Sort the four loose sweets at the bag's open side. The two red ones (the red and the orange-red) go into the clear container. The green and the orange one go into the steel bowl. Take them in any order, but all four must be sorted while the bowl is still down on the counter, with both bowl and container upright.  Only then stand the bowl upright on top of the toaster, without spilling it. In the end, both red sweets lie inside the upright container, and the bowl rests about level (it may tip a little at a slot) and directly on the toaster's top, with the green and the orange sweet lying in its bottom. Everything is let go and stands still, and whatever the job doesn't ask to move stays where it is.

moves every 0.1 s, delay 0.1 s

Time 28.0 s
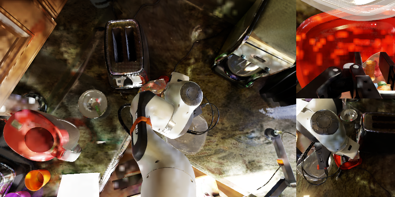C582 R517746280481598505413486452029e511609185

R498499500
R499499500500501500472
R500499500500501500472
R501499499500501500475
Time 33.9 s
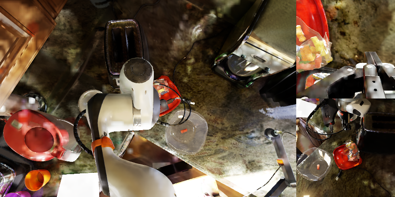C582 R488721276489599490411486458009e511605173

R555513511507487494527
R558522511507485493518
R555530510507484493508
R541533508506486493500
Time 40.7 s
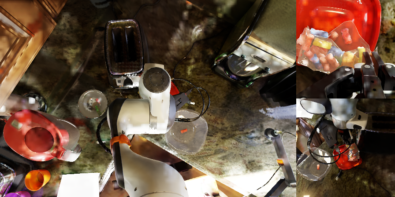C582 R503728280497600498423496436008e511606176

R408492492486514497493
R406502493486514497493
R406507496485515497493
R406508499485515497493
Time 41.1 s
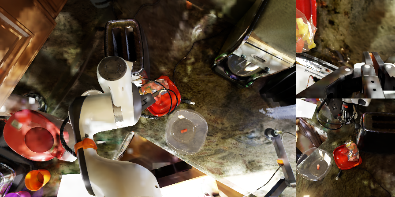C582 R475722276496599487417489445008e506607177

R415521499486514497493
R425533499488513497493
R450547498491509496493
R471555497493507496493
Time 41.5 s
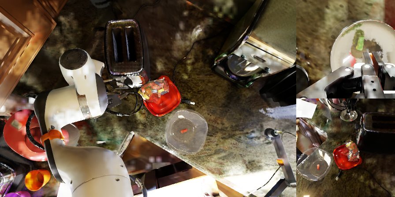C582 R450726273494597477412484456008e497612186

R487550498496505496493
R494542500498504497493
R496530501499504498493
R496522500500503498493
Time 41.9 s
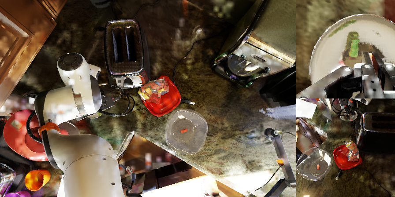C582 R445740272495596472410484459008e491617193

R496514499500503499493
R496509499
R497507498
R498506498
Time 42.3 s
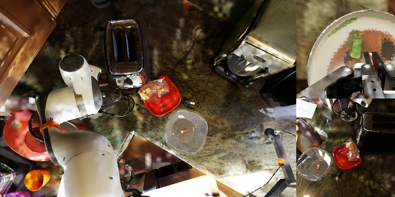C582 R445743272495596472410483459008e490618195

R498506498500502498518
R498506498500502498518
R498506498500502498517
R498505498500502498507
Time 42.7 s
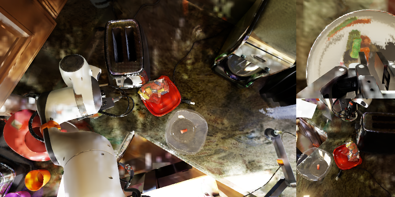C582 R445744272495596472410484460018e490618195

R500503499
hold
R502499501
R503498501
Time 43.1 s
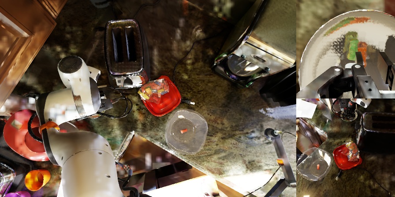C582 R444745271495596472409484461025e489619195

R502498501
R502499501
R501498500
hold
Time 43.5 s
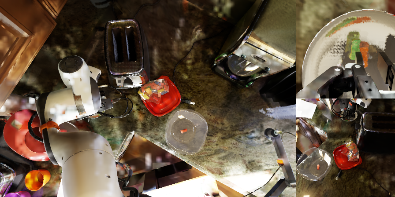C582 R444745272496596472409485462025e489619195

hold
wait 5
R500488502
R501477503
R501458506
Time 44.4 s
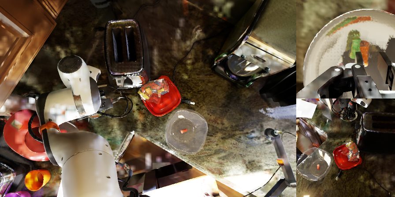C582 R444744272496596473409485461025e490618194

R502442506
R522443496498500500522
R543450485498500500522
R561471479498500500518
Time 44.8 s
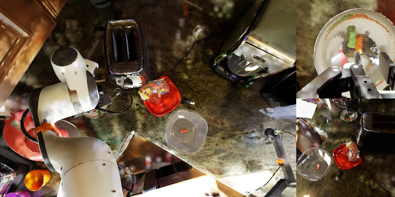C582 R446730274496596474409486461033e493615190

R571488475498500501508
R569500479501507501500
R564504486503515501500
R560505496508524500500
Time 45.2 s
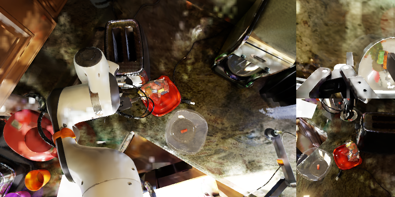C582 R466724271496597474407487467047e501609183

R558504503510530499500
R560503508511534498500
R562502511511536498500
R562504513512537498500
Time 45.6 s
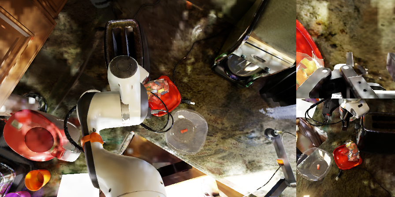C582 R484725274492599485401491495047e508606177

R562507514512538498500
R554516511511537498500
R548523508511536498500
R535528504509530498500
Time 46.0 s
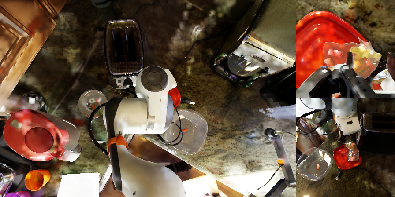C582 R503728280492600501406492532047e512605174

R525529501507525498500
R517526500505519499500
R513524501504515499500
R510518501503509499500
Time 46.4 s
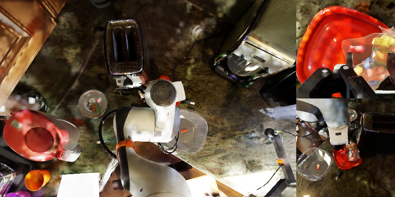C582 R510735281494599510416490554047e513605175

R508512501501505499500
R506508501
R506505501
R506504502
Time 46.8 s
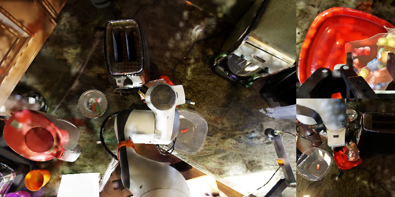C582 R511737281495599512419489558047e513606176

R506504502
R505504501
R503504501
R500503501
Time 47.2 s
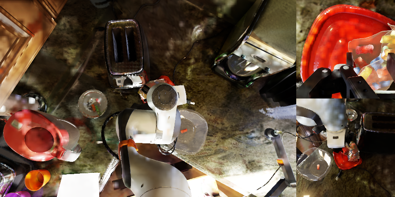C582 R512738281496599512420489559047e513606176

R499501501
hold
hold
hold
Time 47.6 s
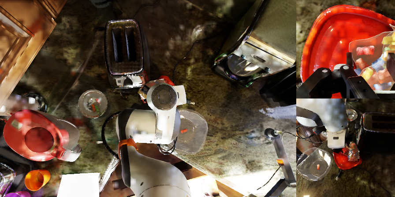C582 R512739281496599512420490559047e512606177

hold
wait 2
R499507502499500500488
R499516503498500499488
R499522503498500499492
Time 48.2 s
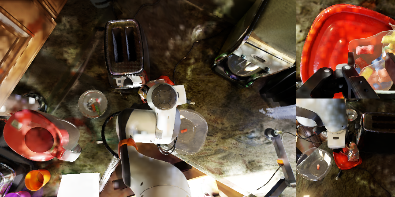C582 R512739281496599512420490559039e512606178

R499526504
R499523505
R499519504
R499512504
